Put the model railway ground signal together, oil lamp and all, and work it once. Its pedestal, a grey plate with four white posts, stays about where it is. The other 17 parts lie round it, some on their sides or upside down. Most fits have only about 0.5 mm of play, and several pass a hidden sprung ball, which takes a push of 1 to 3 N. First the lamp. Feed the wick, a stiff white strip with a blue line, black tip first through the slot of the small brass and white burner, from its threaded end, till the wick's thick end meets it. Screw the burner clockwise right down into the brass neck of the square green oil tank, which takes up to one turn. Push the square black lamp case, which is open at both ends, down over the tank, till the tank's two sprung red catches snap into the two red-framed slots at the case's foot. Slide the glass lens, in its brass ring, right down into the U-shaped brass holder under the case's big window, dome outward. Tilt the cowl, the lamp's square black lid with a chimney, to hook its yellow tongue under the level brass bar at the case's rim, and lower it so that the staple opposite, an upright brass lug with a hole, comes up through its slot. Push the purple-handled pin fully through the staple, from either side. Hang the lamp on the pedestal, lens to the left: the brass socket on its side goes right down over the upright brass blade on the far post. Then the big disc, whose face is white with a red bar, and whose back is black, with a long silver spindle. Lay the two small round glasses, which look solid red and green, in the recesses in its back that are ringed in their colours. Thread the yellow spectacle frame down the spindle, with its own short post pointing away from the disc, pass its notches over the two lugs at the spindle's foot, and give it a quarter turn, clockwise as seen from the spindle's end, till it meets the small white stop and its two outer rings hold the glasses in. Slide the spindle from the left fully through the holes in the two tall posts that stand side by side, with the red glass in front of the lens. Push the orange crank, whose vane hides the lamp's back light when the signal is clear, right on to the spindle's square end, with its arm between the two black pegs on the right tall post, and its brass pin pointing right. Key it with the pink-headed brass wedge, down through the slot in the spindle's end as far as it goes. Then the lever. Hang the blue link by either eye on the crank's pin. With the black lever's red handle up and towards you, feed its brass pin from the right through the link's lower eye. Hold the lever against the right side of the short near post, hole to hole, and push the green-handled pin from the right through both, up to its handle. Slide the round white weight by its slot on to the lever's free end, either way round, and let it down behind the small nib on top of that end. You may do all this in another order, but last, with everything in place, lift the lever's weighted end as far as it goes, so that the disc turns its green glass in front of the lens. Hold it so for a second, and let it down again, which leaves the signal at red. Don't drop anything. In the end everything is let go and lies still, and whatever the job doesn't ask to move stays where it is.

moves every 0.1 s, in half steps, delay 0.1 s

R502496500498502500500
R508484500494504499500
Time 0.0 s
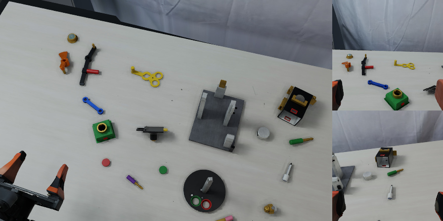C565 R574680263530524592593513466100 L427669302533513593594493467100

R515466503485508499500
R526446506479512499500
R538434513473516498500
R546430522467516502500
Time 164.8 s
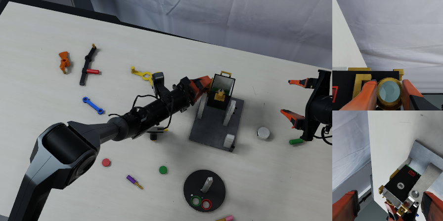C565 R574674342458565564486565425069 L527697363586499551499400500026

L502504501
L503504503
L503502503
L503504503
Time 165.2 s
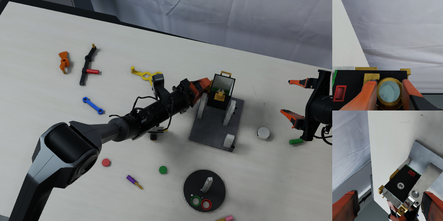C565 R574674342458565564486565425069 L527699363586500551500400500026

L503502503
L503500503
L503500505
L503502505
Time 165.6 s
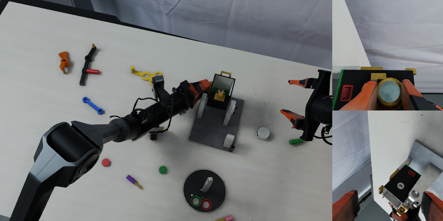C565 R574674342458565564486565425069 L527701363586499550499400500026

L503502503
L503500503
L503502503
L503502503
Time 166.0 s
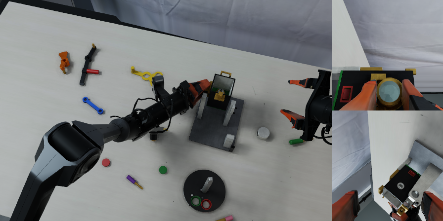C565 R574674342458565564486565425069 L528701363586498550499400499026

L503502503
L503500503
hold
hold
L500500500
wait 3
L502500500500500500514
L502500501502502500513
L502500500502502500510
hold
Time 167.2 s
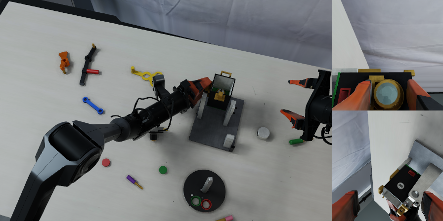C565 R574674342458565564486565425069 L528700364586498550498400499038

L499504496
L499504496
L488502493
L478502487
L464502478
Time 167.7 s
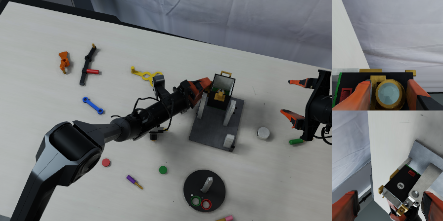C565 R574674342458565564486565425069 L527702362587499550499400500038

L456494472
L457464475503498497500
L463432482507498494500
L471408482510496500500
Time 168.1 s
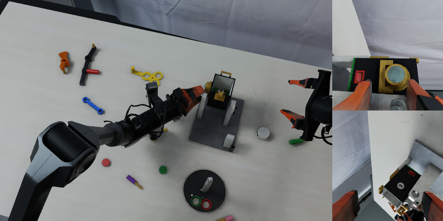C565 R574674342458565564486565425069 L522700358587500549500400500038

L476400479512496505500
L489432478510496522500
L499466480507494535500
L505496478503496547500
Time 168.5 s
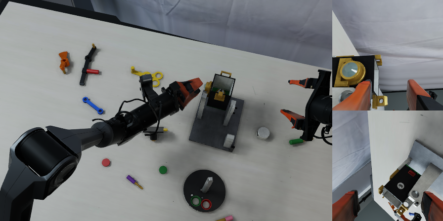C565 R574674342458565564486565425069 L520686355586505551510401493038

L506510476502496549500
L501512477502496549500
L495508479502496549500
L489502478504496549500
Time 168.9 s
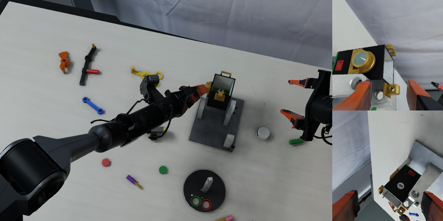C565 R574674342458565564486565425069 L520688351581527552535406494038

L485498479504496549500
L478498477504498549500
L473498474504498549500
L464496472501498547500
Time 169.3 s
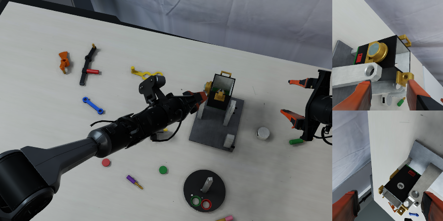C565 R574674342458565564486565425069 L516688347571547552559420493038

L460494471502498549500
L453492468499496548500
L447490468500496549500
L440488463499496548500
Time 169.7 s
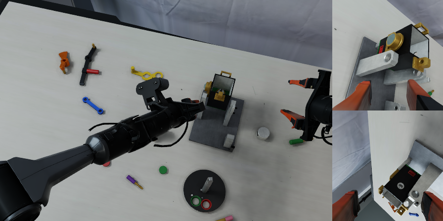C565 R574674342458565564486565425069 L510686341555565552579439493038

L433488463497498548500
L429488462497498548500
L426488458495498548500
L424492457493496547500
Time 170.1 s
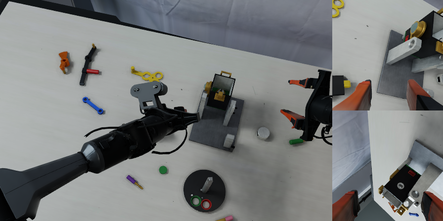C565 R574674342458565564486565425069 L499684333533580551594466494038

L422496457491496547500
L433524469488496544500
L445546478489496538500
L458552488489496530500
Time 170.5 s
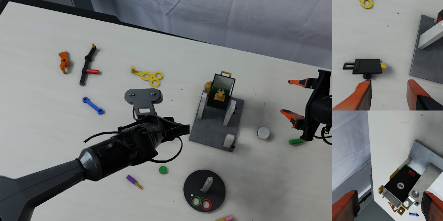C565 R574674342458565564486565425069 L491685328515587547599485496038

L471558499491496521500
L479554507493496514500
L482550511496496509500
L486542512498498507500
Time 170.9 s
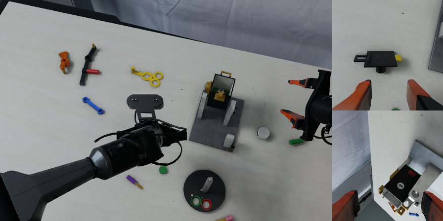C565 R574674342458565564486565425069 L489692328507590543600494496038

L487534513
L486528512499496504500
L488524511
L488524509
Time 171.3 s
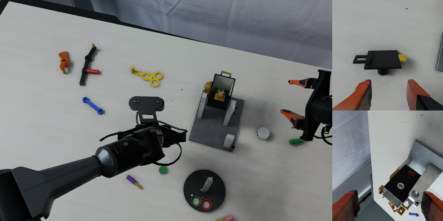C565 R574674342458565564486565425069 L488697329506590542600496496038

L488524509499496502500
L488524509
L488518509
L487512507
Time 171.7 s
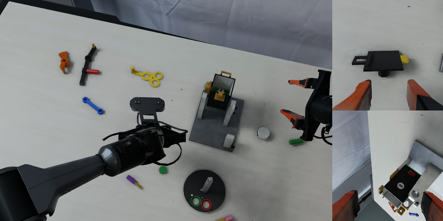C565 R574674342458565564486565425069 L488699330505591542600496496038

L487508505
L487508505
L488508503
L488506503
L491504504
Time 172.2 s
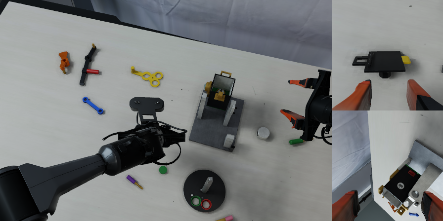C565 R574674342458565564486565425069 L488700330505591542600497496038

L495504503
hold
hold
hold
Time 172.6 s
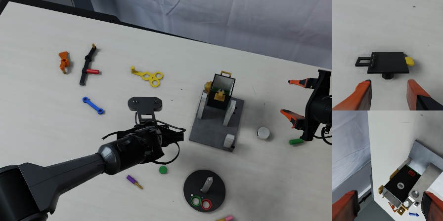C565 R574674342458565564486565425069 L487700331504591542600497497038

hold
hold
L500500500500500500540
L500500500500500500540
L500500500500500500526
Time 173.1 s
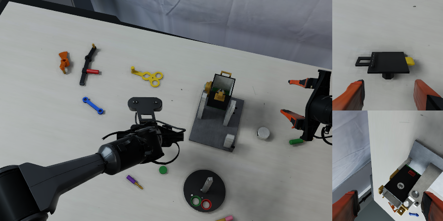C565 R574674342458565564486565425069 L487700331504591542600497497075

L500500500500500500507
L500518510
L502532516500500502500
L502530516
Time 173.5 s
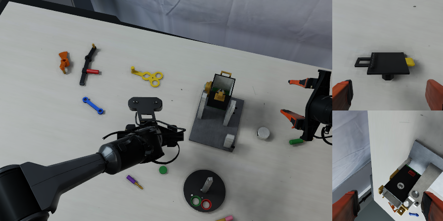C565 R574674342458565564486565425069 L487702332504591542600497497079

L501528514
L501524514
L501522512
L500518510
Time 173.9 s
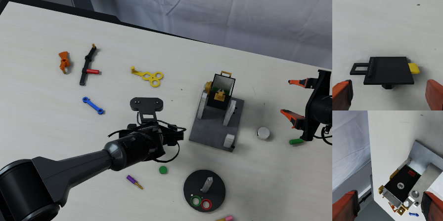C565 R574674342458565564486565425069 L487708334503591542600498497079

L499512506
L501510506
L501512506
L500514508
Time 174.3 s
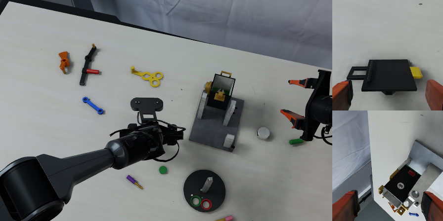C565 R574674342458565564486565425069 L487710335503591542600498497079

L501510506
L501506506
L501504504
L501502504
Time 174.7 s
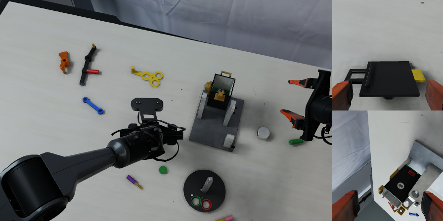C565 R574674342458565564486565425069 L487711336503591542600498497079

hold
hold
hold
L502498501500500500460
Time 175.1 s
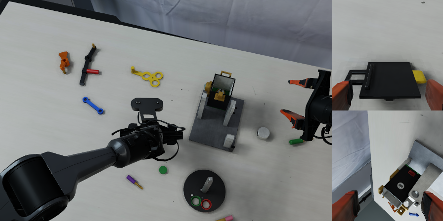C565 R574674342458565564486565425069 L487712336503591542600498497079

L502498501500500500460
L500498502500500500460
L500498502500500500460
L500498502500500500460
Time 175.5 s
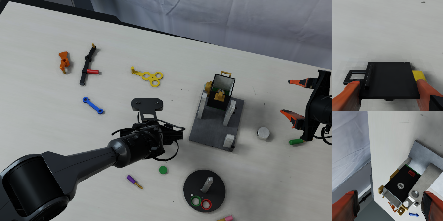C565 R574674342458565564486565425069 L487712336503591542600498497058

L502498500500500500460
hold
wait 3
R481482507507498494465 L500488498
R464466511516496490465 L498474500
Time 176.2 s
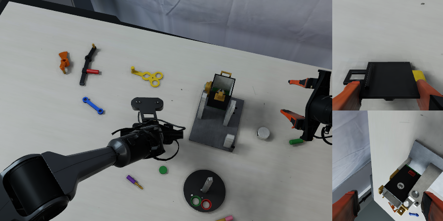C565 R573674342459564564487566426047 L487711336503591542600498497058

R448448513523494484479 L500464498
R437436511528492481500 L498454499500498498490
R439436511528494481500 L498450499
R439436504528494481500 L499452494496492493490
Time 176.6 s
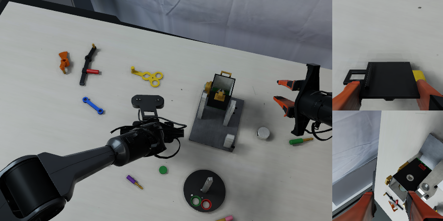C565 R564666344461560570496575434035 L487707336503591542600498497058

R436438501529494483500 L498454492493488489490
R438440499527494483500 L497456488493486487490
R435442493527494483500 L499460486492486485490
R433442487529494483500 L500464484490484486490
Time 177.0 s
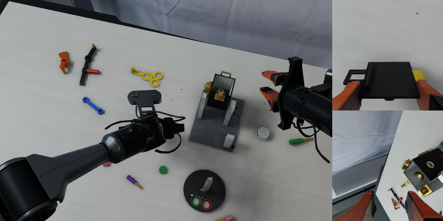C565 R553658344463553576507583445035 L487701335505592538600492505058

R433444485529496483500 L502466483488484484490
R433446479529496483500 L504468481487482481490
R434446473529496483500 L505470478487480479490
R435448468528496481500 L505470478487480479490
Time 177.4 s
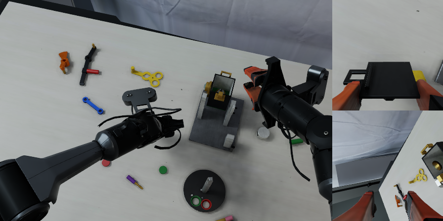C565 R539649340465543583519590461035 L487698331510594532597484516058

R458462479519498487500 L504476485490486484490
R460464473519500487500 L506476484490484484490
R458462463521500487500 L508474482488482482490
R448456455527498483500 L509472479485480479490
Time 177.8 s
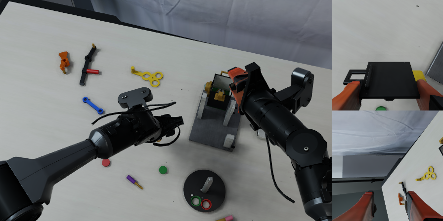C565 R532645336466538586525592470035 L488697328514595528595479524058

R463464466519498487500 L506476484490486484490
R468468460519500487500 L508476484490486484490
R467470448521500485500 L510474483488484482490
R460466438526500481500 L512472481485480479490
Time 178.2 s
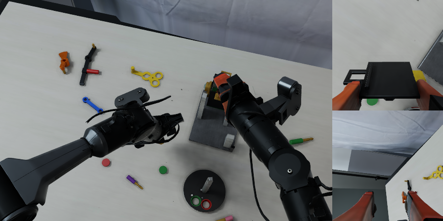C565 R523639328467529590535592483035 L490695325521595522589472535058

R473472455519500487500 L508476484489484482490
R481476449519502487500 L510474483489484482490
R483482438521504485500 L510472483488484482490
R479482423524504480500 L512472481485482479490
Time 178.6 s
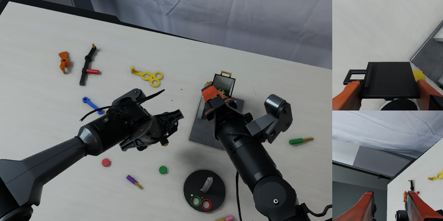C565 R517636318468522592542591493035 L491693322527595518583468545058

R489484445517502486500 L508476484488486484490
R500494442514504482500 L513474485488486482490
R508506432514506480500 L514472482487484481490
R509514418517506475500 L516468480485482479490
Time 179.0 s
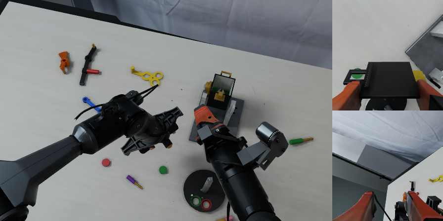C565 R516636307470517594551586500035 L493691319534593513576464554058

R511508444512506483500 L511472485490486484490
R519522452509506479500 L511472485488486484490
R525540451506506476500 L513468485485484481490
R530556443505506470500 L516464482482482478490
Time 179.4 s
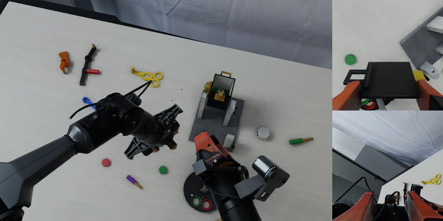C565 R517640299473516595559581503035 L495689317539591510570463561058

R524538461503506479500 L513470485488488482490
R519540495503506479500 L516462482485484479490
R516550523503506477500 L520454479481480474490
R511542522502504481500 L525442475476476469490
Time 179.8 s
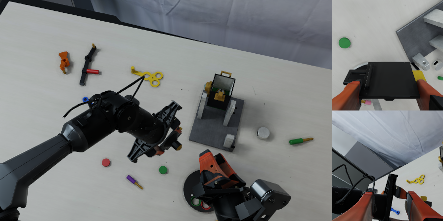C565 R520647296477517596568573503035 L498685314548587507560462570058

R508526515501502487500 L527438475474476467490
R506510507 L525436475471476466490
R507506502 L525432475469476466490
R505506503 L525426475469476464490
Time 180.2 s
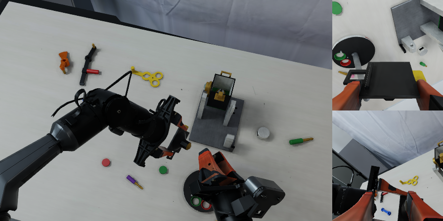C565 R520650297478518596571570503035 L503677310562579502542464583058

R505506503 L525424475471478464490
R505504503 L522424478473480465490
R504504501 L518430481474484469490
L515440484477486475490
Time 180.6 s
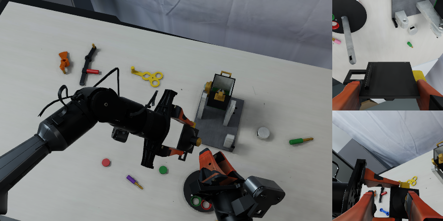C565 R521651298478518596572569503035 L508667307575567500526471592058

L509450486481490480490
L507456488486492483490
L506460490488494484490
L504462491490494486490
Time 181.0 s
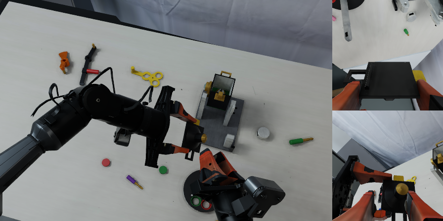C565 R521651298479519596572569503035 L510662305580560498519478596058

L504464491493496487490
L504464491493496487490
L504466491491496488490
L502470491493496489490
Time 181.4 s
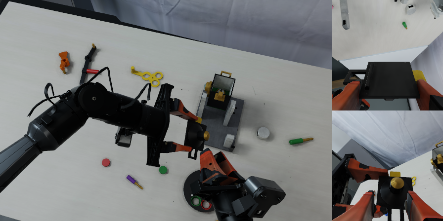C565 R521651298479518596572569503035 L511658305583556498515481597058

L502474491496496491490
L501480494497498495490
L501484494
L498486492
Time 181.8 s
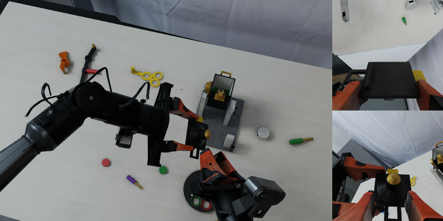C565 R521651298479519596572569503035 L511657304584555499514482597058

L499488494
L499490496
L499492496
L500496498
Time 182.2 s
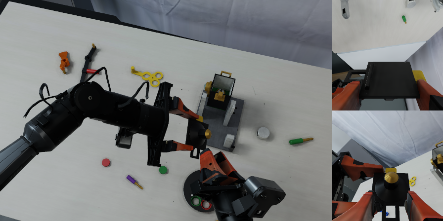C565 R521651298479519596572569503035 L511656304584554498513482597058

hold
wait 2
R495502520
R492504537498502499500
R492500537
